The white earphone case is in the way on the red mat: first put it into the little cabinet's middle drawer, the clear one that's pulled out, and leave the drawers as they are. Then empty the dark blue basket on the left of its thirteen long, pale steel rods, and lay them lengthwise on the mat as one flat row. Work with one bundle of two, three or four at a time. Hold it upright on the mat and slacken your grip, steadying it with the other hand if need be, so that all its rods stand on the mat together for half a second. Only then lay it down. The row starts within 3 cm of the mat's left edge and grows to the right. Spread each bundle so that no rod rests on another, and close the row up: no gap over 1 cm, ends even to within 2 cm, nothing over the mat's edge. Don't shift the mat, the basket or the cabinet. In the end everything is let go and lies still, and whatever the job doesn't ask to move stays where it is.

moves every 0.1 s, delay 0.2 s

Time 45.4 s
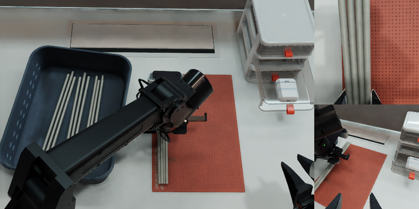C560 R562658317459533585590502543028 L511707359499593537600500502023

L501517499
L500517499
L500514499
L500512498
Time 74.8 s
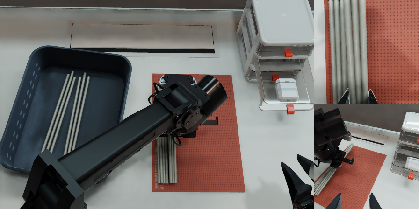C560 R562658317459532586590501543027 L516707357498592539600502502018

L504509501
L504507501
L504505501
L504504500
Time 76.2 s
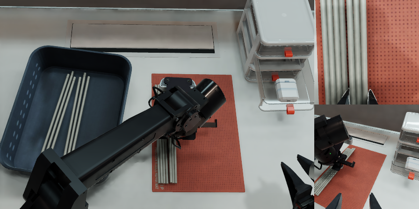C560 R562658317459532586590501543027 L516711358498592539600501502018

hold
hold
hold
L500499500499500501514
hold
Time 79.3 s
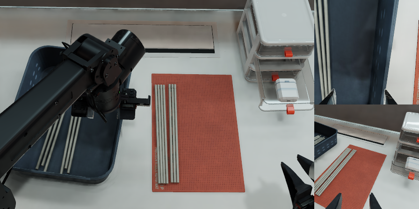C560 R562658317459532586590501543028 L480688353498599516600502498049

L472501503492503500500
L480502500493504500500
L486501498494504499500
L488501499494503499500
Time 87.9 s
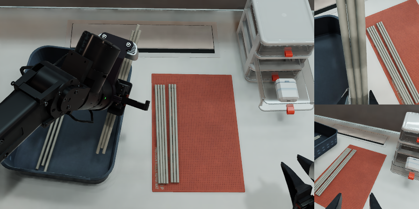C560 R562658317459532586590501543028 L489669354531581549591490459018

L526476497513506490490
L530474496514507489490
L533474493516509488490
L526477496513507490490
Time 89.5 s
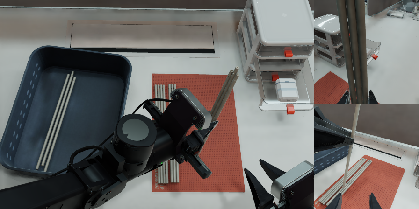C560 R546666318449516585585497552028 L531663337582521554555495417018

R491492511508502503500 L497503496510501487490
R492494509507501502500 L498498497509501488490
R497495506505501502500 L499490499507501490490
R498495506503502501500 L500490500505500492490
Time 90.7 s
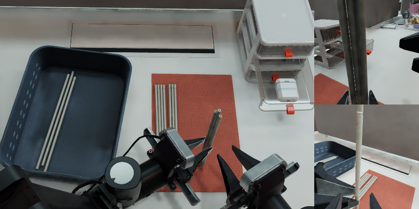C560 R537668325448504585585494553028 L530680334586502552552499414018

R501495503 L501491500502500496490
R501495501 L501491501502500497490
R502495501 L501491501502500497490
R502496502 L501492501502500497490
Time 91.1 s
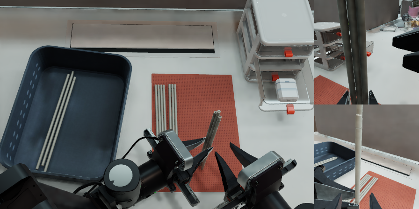C560 R536668326448504585585494553028 L530680334586499552552499414018

R502497502 L501491501502500497490
R501497501 L501492501
R501497500 L501492501
L501493500
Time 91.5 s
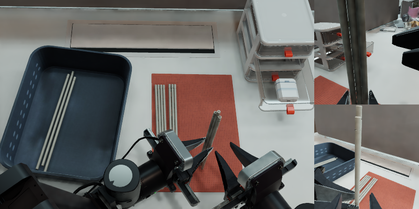C560 R536667326448503585585494552028 L530680334586499552552499414018

L500495500
L500497500
L500498500
hold
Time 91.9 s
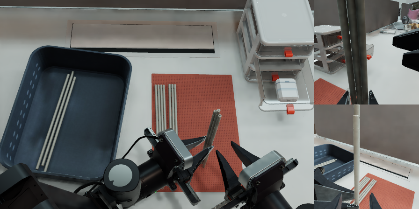C560 R536666327448502586585493552028 L531679334586497552552499414018

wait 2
R493501509 L500503500
R489501517500500501500 L500507500
R490498516 L500507500
R492494513 L500506500
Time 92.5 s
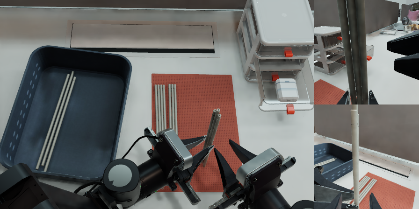C560 R535668329448504586585494552028 L531679334585496552552499414018

R493494511 L500502500
R494497510
R495498509 L500502500
R496498507500500502500 L500502500
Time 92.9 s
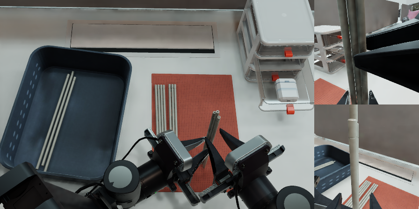C560 R532667334448503586585494552028 L531680334585496552552499414018

R496497506 L500502500
R496498506
R497498504
R499498502500500501481
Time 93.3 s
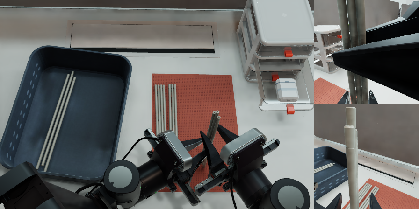C560 R530667337448503586585495552028 L531680334585496552552499414018

R500498501500500501481
R500500500500500500489
hold
hold
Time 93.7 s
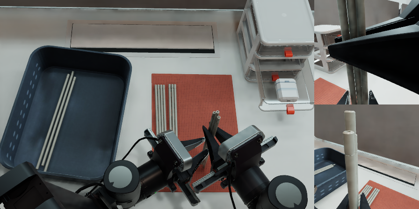C560 R529667337448502586585495552009 L531680334585496552552499414018

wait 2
L500501499500501501514
L500501500500500501508
L500501500500500501506
L500502500
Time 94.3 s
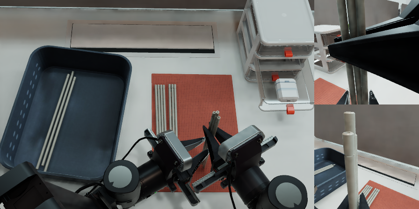C560 R529667337448502585585495552008 L531680334586496551551499414023

L499503500
L499503500
L500503500499500501493
L500502500499500501493
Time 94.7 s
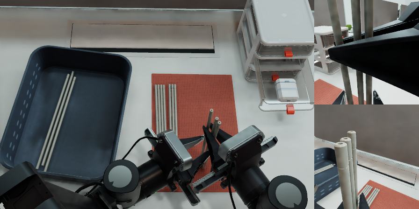C560 R529667337448503585585495552008 L531680334586496551551499414026

hold
hold
hold
hold
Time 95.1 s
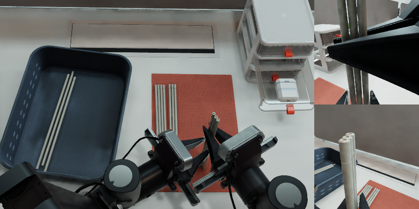C560 R529667337448503585585495552008 L531680334586497551551499414020

L501500501
L503500502
L503500501
hold
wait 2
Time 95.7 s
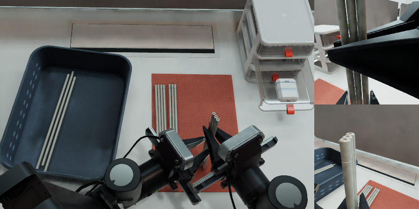C560 R529667337448503585585495552008 L531680334586497551551499414020

hold
hold
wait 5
L500500500500500500479
L500500500500500500479
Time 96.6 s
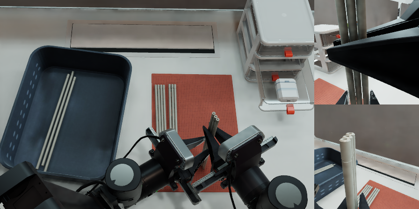C560 R529667337448503585585495552008 L531680334586497551551499414020

L500500500500500500483
L500500500500500500483
L500500500500500500483
R500500500500500500520 L500500500
R500499500500500500520
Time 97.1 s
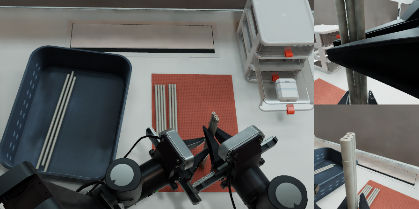C560 R529667337448503585585495552008 L531680334586497551551499414017

R500499500500500500512
hold
hold
hold
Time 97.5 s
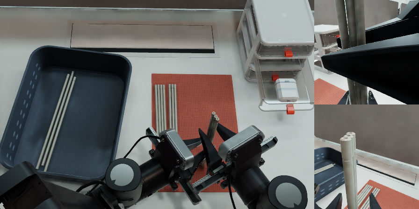C560 R529667337448503585585495552027 L531680334586497551551499414017

hold
R506498491 L500494501
R511496481 L500488501499499500490
R517496473 L501487503495495503490
R520498471497500499500 L501487506493492504490
R517500474496500499500 L502487506493492502490
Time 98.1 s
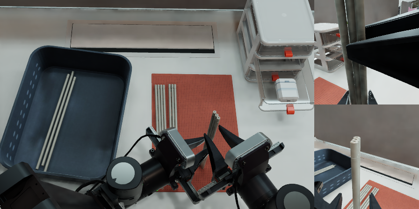C560 R532664333448501586585495552027 L531680335585500552552498415017

R522502480492501497500 L502487507493492502490
R529503485487503496500 L501487508491491503490
R526502488487502496500 L501486507493491503490
R526503488486502496500 L501488508492491503490
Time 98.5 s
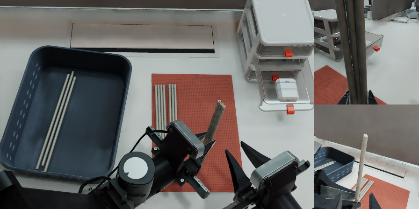C560 R541661324451504587587495549027 L532680337579513560561494421017

R530502487485502496500 L501490509491490503490
R526499489487501497500 L500490508492491502490
R524500488487500497500 L500491509491490503490
R526499487487501496500 L500494511490488504490
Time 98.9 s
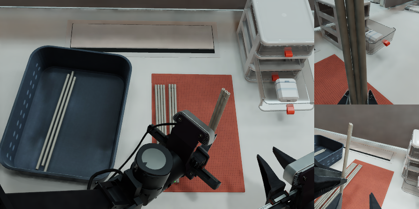C560 R554659321457519588590499544027 L532679340570526567571490430017

R516499491491500497500 L499496512488486505490
R502502495495498499500 L498500512487486506490
R497503498498497500500 L496506511486486507490
R498500499 L495508511486486507490
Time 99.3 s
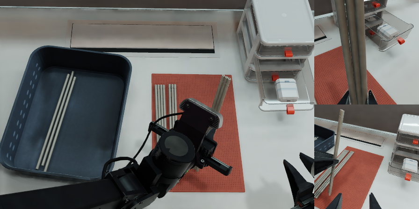C560 R563658318461532586591501541027 L532679343557540571581487443017

R498499499 L494507511487486507490
L493507510487485507490
L491508510487485507490
L489509510487485508490
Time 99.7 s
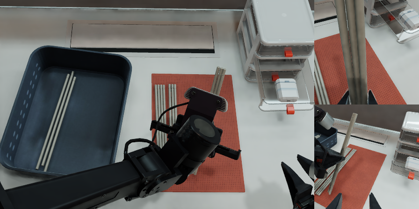C560 R562658317459532585590501543027 L531683347540559570590487459017

L488509508486485508490
L486510508487484508490
L488505505492489506490
L488505504493491505490
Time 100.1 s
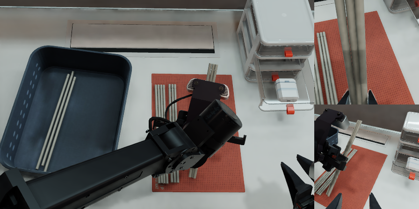C560 R562658317458532585590501543027 L530687350523574564597490476017

L490502505494491505490
L491502505494491505490
L491502502495493504490
L490502502496493504490
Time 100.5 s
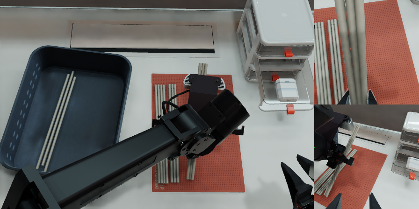C560 R562658317458532585590501543027 L527690351511581557599495488017

L491501503496493504490
L491501503495493504490
L490502501495494504490
L491500500497496503490
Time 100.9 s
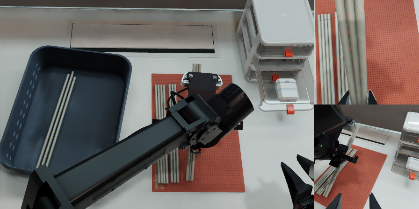C560 R562658317458532585590501544027 L526692352504585552600498495017

L494498499
L497496500
L499495501
L498495501
